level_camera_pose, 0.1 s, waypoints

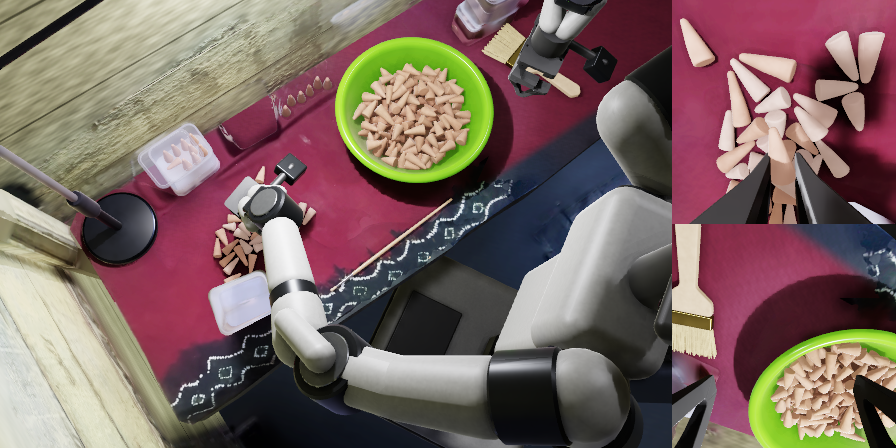R 350 969 541, 1 100 0, -45 1 -89, 89. L -125 1110 317, -1 99 12, 78 8 -62, 15. Camera 1168, 1 96 26, 100 -1 0
R588742385501600500455501411089 L469777329499599512578508438015

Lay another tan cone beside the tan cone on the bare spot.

R587742385501600500455501411089 L464778342500599514577509437012
